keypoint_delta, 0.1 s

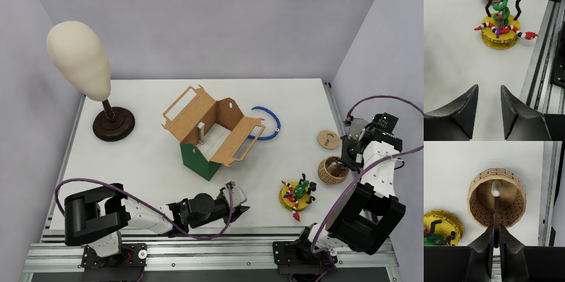R 448 819 421, 4 91 42, 100 0 -8, 7. L 112 844 292, 90 21 38, 39 1 -92, 30. Camera 952, 1 85 53, 100 -1 0

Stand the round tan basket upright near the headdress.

R497501494504498503490498505 L500500500502500496498500504
